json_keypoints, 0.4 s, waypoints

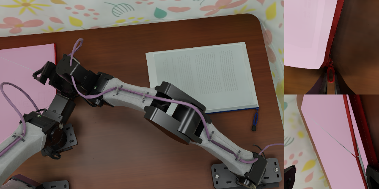R 334 260 49, 26 81 -53, -31 -45 -84, 87. L 140 222 14, -7 -1 -100, 24 -97 -1, 8. Camera 12 -4 1018, 25 -3 -97, -10 -99 0
{"right": {"points": [303.4, 162.9, 111.9, 350.8, 284.2, 93.8, 317.9, 236.1, 3.6]}, "left": {"points": [149.0, 223.3, 133.4, 143.9, 208.6, 13.6, 137.1, 235.9, 13.8]}}

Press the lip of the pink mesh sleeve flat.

{"right": {"points": [302.3, 171.7, 112.8, 349.0, 293.7, 96.7, 316.4, 246.4, 5.4]}, "left": {"points": [149.2, 223.7, 133.4, 142.9, 212.5, 13.7, 138.1, 232.0, 13.8]}}
